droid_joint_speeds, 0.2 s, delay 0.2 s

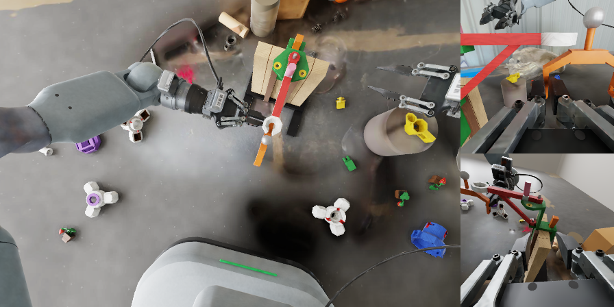R joints 6 28 -60 78 54 26 -53, 527 -146 440, 19 92 -35, 95 -8 30, 36. L joints -2 -44 82 -70 -83 -44 65, 408 39 368, -9 -100 0, -100 9 1, 7. Camera 289 69 967, 5 7 -100, 23 -97 -5

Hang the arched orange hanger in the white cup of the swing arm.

[0.00, 0.00, 0.00, 0.00, 0.00, 0.00, 0.00, 0.64, 0.14, -0.01, -0.28, 0.04, 0.15, 0.15, -0.07, 1.00]
